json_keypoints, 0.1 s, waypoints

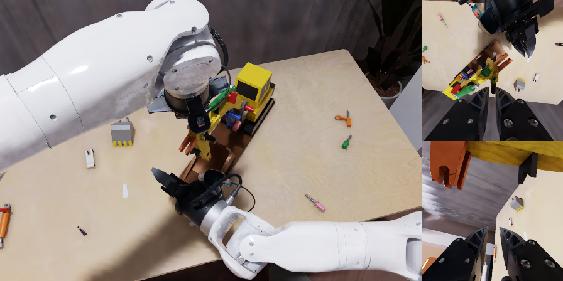R 420 103 176, 80 59 -10, 13 -33 -94, 21. L 479 15 302, 28 -4 -96, -10 99 -7, 9. Camera 84 62 819, 52 -12 -84, -23 -97 0
{"right": {"points": [324.0, 32.2, 187.3, 417.8, 109.4, 194.7, 422.9, 96.0, 156.4]}, "left": {"points": [445.6, 19.7, 416.7, 477.7, 29.5, 300.6, 480.5, 0.8, 302.6]}}

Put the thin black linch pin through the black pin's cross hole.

{"right": {"points": [324.2, 32.1, 188.8, 417.8, 109.7, 195.2, 422.9, 95.6, 156.2]}, "left": {"points": [435.5, 28.1, 414.2, 474.9, 30.0, 300.4, 476.9, 10.2, 302.6]}}
